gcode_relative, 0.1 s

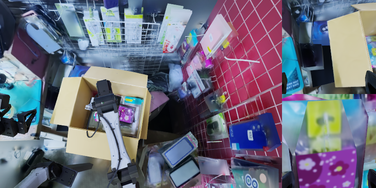R 373 46 207, 15 13 -98, 98 13 17, 84. L 215 287 431, 75 11 -65, 15 -99 0, 91. Camera 205 -137 963, 37 9 -92, 34 -94 4

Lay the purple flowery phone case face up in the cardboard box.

T1 G91 G1 X-1.4 Y-1.3 Z16.3 A2.1 B-1.3 C-0.8 S84.4
